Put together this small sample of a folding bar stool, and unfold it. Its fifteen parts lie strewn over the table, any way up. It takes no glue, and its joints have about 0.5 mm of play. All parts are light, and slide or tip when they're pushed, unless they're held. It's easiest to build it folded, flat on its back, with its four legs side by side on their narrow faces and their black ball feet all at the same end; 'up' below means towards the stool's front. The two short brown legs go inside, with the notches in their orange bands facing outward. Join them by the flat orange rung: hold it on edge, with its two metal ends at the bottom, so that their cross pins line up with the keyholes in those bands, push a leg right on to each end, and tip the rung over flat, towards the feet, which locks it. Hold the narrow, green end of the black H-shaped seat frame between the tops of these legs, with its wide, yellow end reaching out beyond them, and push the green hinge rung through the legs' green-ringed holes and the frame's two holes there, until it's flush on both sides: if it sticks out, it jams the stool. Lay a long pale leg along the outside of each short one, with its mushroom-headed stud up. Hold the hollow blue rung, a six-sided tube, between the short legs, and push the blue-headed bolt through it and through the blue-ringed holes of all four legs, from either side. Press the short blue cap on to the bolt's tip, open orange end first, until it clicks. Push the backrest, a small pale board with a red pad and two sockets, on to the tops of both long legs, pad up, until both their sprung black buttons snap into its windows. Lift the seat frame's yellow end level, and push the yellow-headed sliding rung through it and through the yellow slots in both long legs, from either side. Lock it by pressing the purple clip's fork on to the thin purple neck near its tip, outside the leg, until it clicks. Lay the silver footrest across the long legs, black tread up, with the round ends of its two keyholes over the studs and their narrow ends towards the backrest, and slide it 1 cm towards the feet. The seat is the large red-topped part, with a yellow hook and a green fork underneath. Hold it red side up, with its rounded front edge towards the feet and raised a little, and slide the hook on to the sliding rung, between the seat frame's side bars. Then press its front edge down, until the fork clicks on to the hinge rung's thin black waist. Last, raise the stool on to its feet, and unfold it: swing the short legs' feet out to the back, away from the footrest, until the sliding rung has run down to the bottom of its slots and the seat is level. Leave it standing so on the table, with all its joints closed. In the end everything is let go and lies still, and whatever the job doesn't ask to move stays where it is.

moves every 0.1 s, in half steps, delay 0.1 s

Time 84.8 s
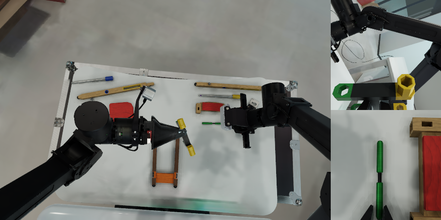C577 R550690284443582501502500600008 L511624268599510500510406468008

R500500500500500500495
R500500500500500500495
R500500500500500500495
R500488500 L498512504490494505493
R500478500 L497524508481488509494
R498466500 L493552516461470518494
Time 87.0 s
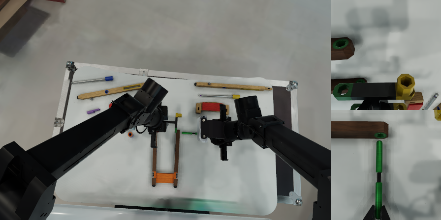C577 R532689275443582503504500600006 L501682284539592501506497600008

L494526496
L494518496
L496512494
L494508494
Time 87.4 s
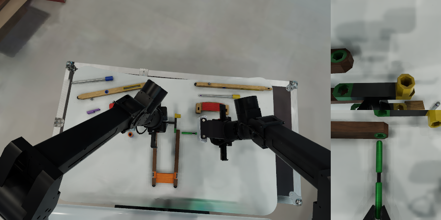C577 R532689275443582503504499600006 L501685284538592501505497600008

L494508494
L494508492
L494508492
L494506494
L496506496
L498504498
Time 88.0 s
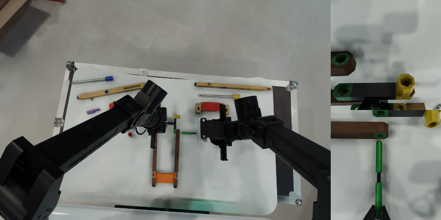C577 R532689275443582503504499600006 L501685283538593500505498600008

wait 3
R498500500
R496500502 L500504502
R496500502 L500510502
R496500502 L500514502
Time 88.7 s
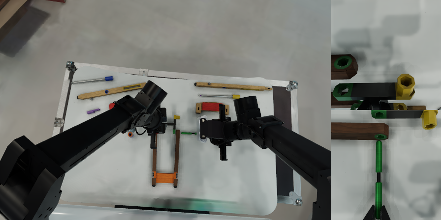C577 R531689275443582503504499600006 L500686283537593499505499600008

R496500502 L502508502
L500510502
L500512502
L500512502
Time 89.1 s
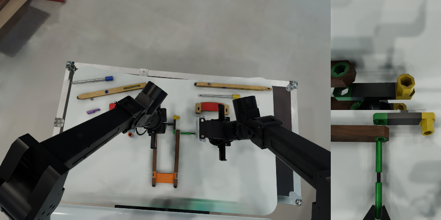C577 R531689275443582503504500600006 L501688283537593499505499600008

L500508502
L502506502
L500506502
L500504500
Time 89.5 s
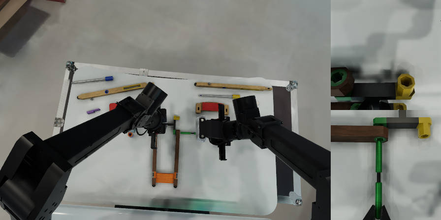C577 R531689275443582503504499600006 L501690283537593499504499600008

hold
hold
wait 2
R498500500
R494500500
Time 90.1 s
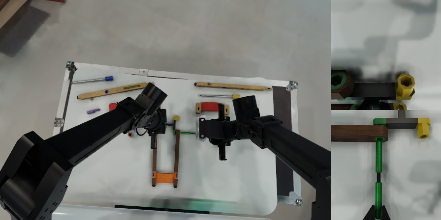C577 R531689275443582503504499600006 L500690283537593499504499600008

R490500501500498500495
R490500501
R490500501
R490500499
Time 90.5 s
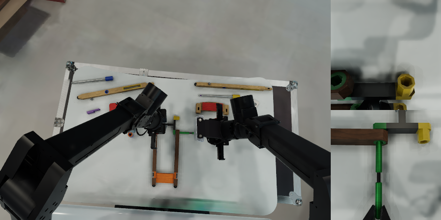C577 R529689276443582503503499600006 L501690283537593499504499600008

R488500499
R488498499
R488498499
R490500501
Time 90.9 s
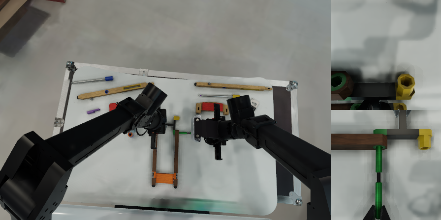C577 R527689275443582502503499600006 L500690283537593499504499600008

R488500501
R488500501
R488498501
R488498499
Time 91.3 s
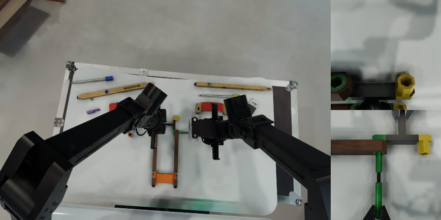C577 R526689276443582503504499600006 L500690283537593499504499600008

R488498499
R490498499
R492498498
R494500498
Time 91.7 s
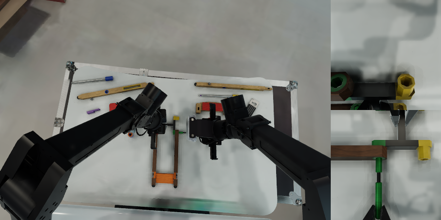C577 R524689276444583503504499600006 L500690283537593499504499600008

R494500498
R496498498
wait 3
R500500498
R502500498498498502495
R504500498
R506500498498496502495
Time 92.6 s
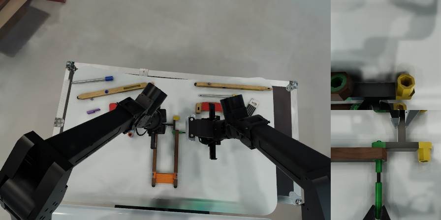C577 R524689276443582502504499600006 L500690283537593499504499600008

R506500498
R504500498
R502500496
R502500496
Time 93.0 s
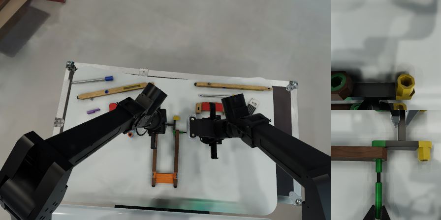C577 R524689276443582502502499600006 L501690283537593499504499600008

R502500496
R502500496
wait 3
R500500496500502500495
R498500496
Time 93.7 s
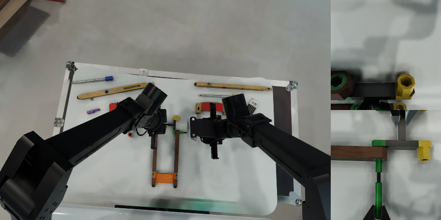C577 R524689276443582501502500600006 L501690283537593499505499600008

R498500496
hold
hold
R498496498
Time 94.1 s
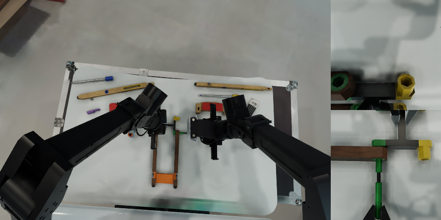C577 R524689275442582502503500600006 L501690283537593499505499600008

R498496498
R498496500
R498498502
R496498502
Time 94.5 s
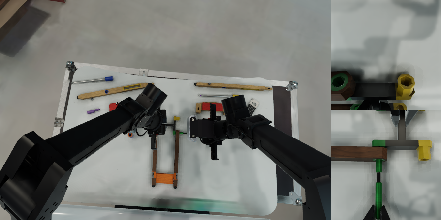C577 R524689275443582502503500600006 L501690283537593499505499600008

R496500502
R496502502
R496502500
R496502498
R496502496
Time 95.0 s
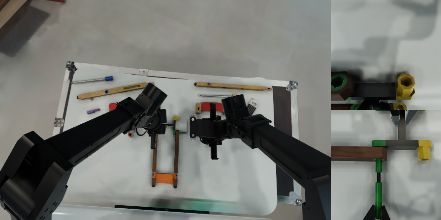C577 R524689276443582502503500600006 L500690283537593499504499600008

R496500496
R496498496
R494496496
R494496498
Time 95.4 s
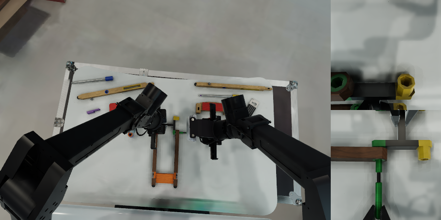C577 R524689276443582502503499600006 L500690283537593499504499600008

R496496500
R496500498
R494500498
R494500498
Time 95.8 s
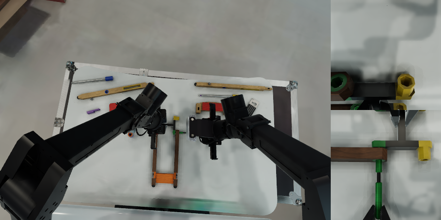C577 R524689276443582502503500600006 L500690283537593499504499600008

R494500498
R494500498
R494500498
R496500498
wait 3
R496500498
R494500498498500504495
R492500498
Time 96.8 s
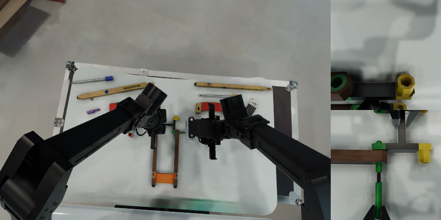C577 R523689276443582502503499600006 L500690283537593499504499600008

R488498499
R484498499
R482498499
R488498499
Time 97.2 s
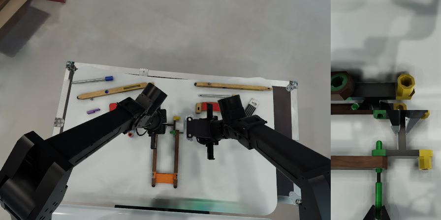C577 R521689276442582502503500600006 L501690283537593499505499600008

R488498501
R486498501
R488498501
R488500501
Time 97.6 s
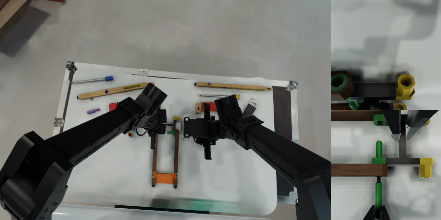C577 R519689276442582502503500600006 L501690283537593499505499600008

R484498501
R488498501
R488498501
R486498501
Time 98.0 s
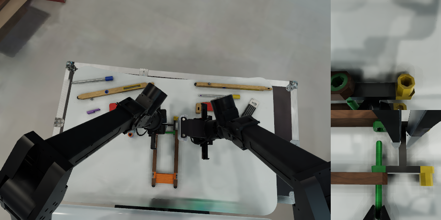C577 R517689276442582502503500600006 L501690283537593499505499600008

R488498501
R488498501
R486500503
R490500503
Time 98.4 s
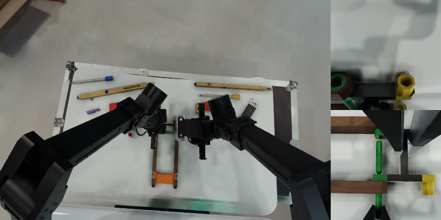C577 R515689276442581502503500600006 L501690283537593499505499600008

R490500503
R486498503
R484498501 L504498500
R484498501 L506498500
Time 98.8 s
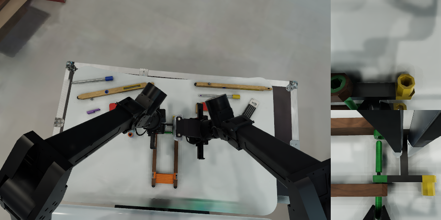C577 R514689276442582502504501600006 L500690283536593499504499600008

R500500500500500500495 L506498498
L506498498
L506498498
L506498500
R500500500 L506498500
R502500502 L506498498
R506498502502498502494 L506498498
R510498501 L504498498
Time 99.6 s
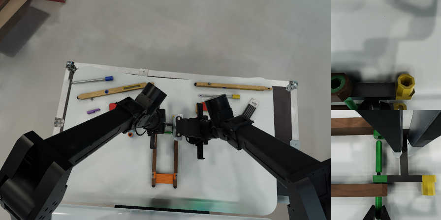C577 R514689276443582502504501600006 L500690283536593500504499600008

R508498503
R506498504
R506498504
R506498504
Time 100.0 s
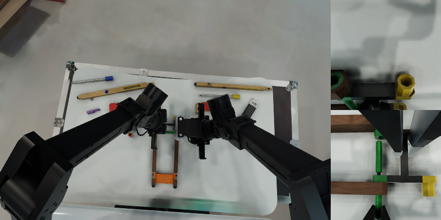C577 R515689276442581501503501600006 L501690283537593500505498600008

R504498504
R504498504
R504498504 L496502500
R504498504 L496502500
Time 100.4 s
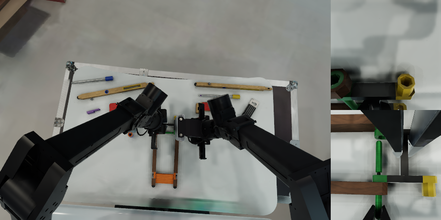C577 R515689276442581501503501600006 L501690283538593499505499600008

R504498504 L496502500
R502498504 L496502500
R502500504 L496502500
L496502500
L496502500
L496502500
L496502500
L496502500
L496502500
L496502500
hold
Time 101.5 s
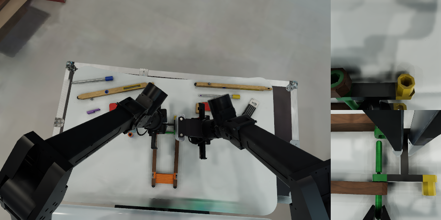C577 R516689276442581501503500600006 L501690283538593499505499600008

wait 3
L498500498498500500494
L498500496496500498493
hold
L500500496
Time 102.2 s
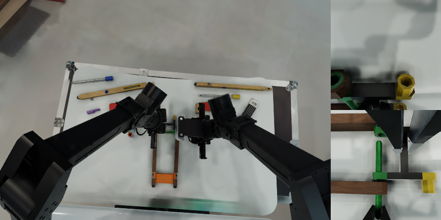C577 R516689276442581502503500600006 L500690283538593499504499600008

hold
hold
hold
hold
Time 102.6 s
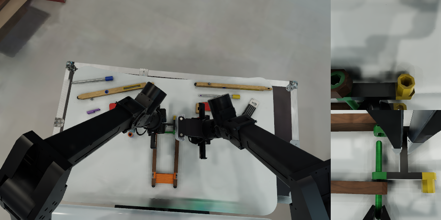C577 R516689276442581501503500600006 L500690283538593499504500600008

hold
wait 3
R496498498
R492498498
R492498498502496498494
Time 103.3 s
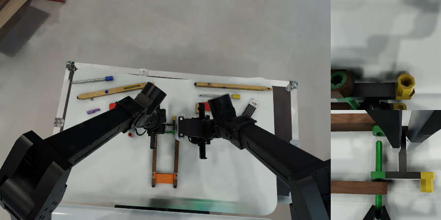C577 R516689276442582502503500600006 L500690283538593498504500600008

R494498498502494498494
R494498498500494502494
R494500496498496506494
R494500496499500510494
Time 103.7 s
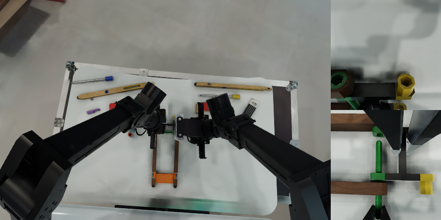C577 R515689276443582502502499600006 L500690283538593498504501600008

R492500497499504510494
R492498497498506506494
R492496497498506502494
R492496497500504498494
